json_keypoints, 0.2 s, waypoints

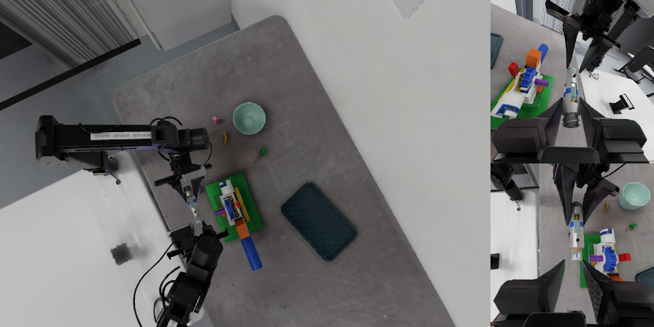R 239 -46 193, 7 51 -86, 99 -12 1, 31. L 253 44 180, -29 -84 -46, -91 9 40, 27. Camera 413 -17 936, 5 10 -99, 88 -47 0
{"right": {"points": [231.1, -107.3, 296.1, 214.2, -43.3, 192.8, 264.5, -49.6, 193.1]}, "left": {"points": [287.5, 144.7, 235.1, 231.9, 46.0, 189.0, 274.5, 41.7, 170.6]}}

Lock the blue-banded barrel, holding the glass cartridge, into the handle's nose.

{"right": {"points": [225.0, -101.9, 301.8, 217.0, -39.3, 196.6, 267.4, -47.4, 200.4]}, "left": {"points": [297.1, 175.3, 235.4, 258.3, 74.6, 182.1, 276.6, 73.7, 174.3]}}
